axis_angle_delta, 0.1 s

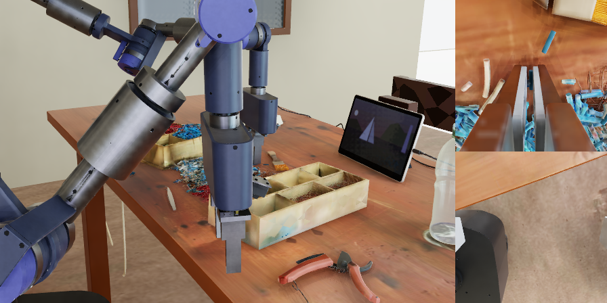R 425 -480 111, 3 1 -100, -2 -100 -1, 90. L 605 149 18, -1 0 -100, 18 -98 0, 4. Camera 312 -1129 452, 16 94 -30, 99 -17 1

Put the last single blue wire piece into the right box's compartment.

right position: -0.1 0.2 -0.1
left position: 0.0 -0.1 1.4; rotation: -0.78 -0.62 0.10 0.4; gripper: 0.0
